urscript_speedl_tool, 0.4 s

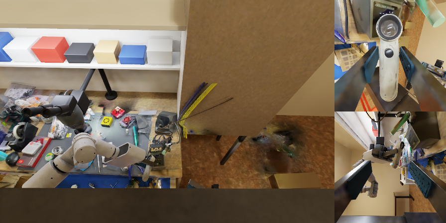R 98 702 158, -86 0 51, 1 100 1, 60. L -88 737 253, 64 76 0, 76 -64 3, 33. Base. Camera 882, 0 79 61, 100 0 0

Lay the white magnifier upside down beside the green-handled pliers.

speedl(in_tool([0.000, 0.000, -0.001, 0.00, 0.00, 0.00]), a=5) # right
rq_move(93) # right
speedl(in_tool([0.101, -0.122, -0.051, 0.77, 0.48, -0.39]), a=5) # left
rq_move(255) # left
set_base([0.000, 0.000, -0.002])
